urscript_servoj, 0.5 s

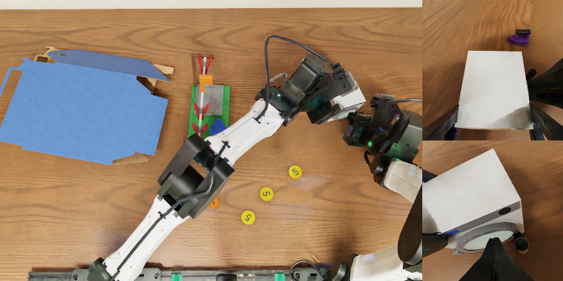R joints -20 99 36 22 -27 -1, 398 -323 49, 78 19 -60, 1 -96 -29, 0. L joints -46 148 124 -11 22 14, 433 -273 78, 26 -79 -55, -95 -32 2, 60. Camera 53 36 883, 32 0 -95, 0 -100 0
servoj([-0.3570, 1.7341, 0.6369, 0.3816, -0.4756, -0.0214]) # right
rq_move(255) # right
servoj([-0.8058, 2.5798, 2.1569, -0.1944, 0.3874, 0.2462]) # left
rq_move(90) # left

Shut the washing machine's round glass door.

servoj([-0.3614, 1.7239, 0.6376, 0.3780, -0.4858, -0.0263]) # right
servoj([-0.8030, 2.5798, 2.1569, -0.1940, 0.3844, 0.2462]) # left
rq_move(101) # left
